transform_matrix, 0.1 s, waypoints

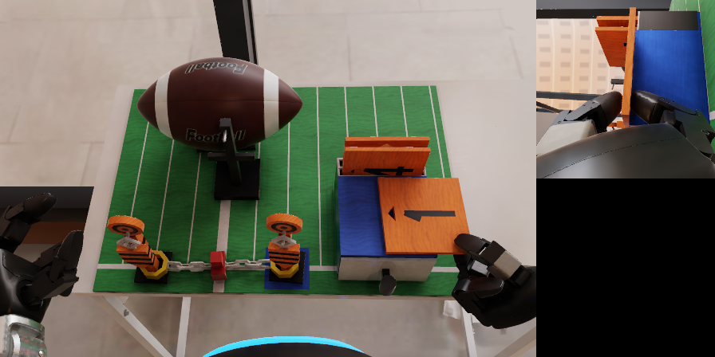R 290 -225 91, 70 70 11, 8 8 -99, 6, tips -11 80 125, -11 94 123, -48 44 59. L 279 250 236, 61 -69 40, 77 63 -9, 53, tips 13 55 125, 13 118 133, 47 44 55. Camera 3 -6 757, 52 3 -85, -3 -100 -5
right matrix: 0.706 0.083 0.703 0.290 -0.708 0.077 0.702 -0.225 0.004 -0.994 0.113 0.091; gripper: 0.006; thumb: -0.011 0.080 0.125; index: -0.011 0.094 0.123; middle: -0.048 0.044 0.059
left matrix: 0.184 0.773 0.608 0.279 -0.362 0.628 -0.689 0.250 -0.914 -0.094 0.395 0.236; gripper: 0.053; thumb: 0.013 0.055 0.125; index: 0.013 0.118 0.133; middle: 0.047 0.044 0.055

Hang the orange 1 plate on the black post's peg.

right matrix: 0.710 0.082 0.699 0.290 -0.704 0.080 0.706 -0.226 0.002 -0.993 0.115 0.091; gripper: 0.000
left matrix: 0.130 0.867 0.480 0.279 -0.360 0.493 -0.792 0.209 -0.924 -0.070 0.376 0.233; gripper: 0.052; thumb: 0.012 0.057 0.125
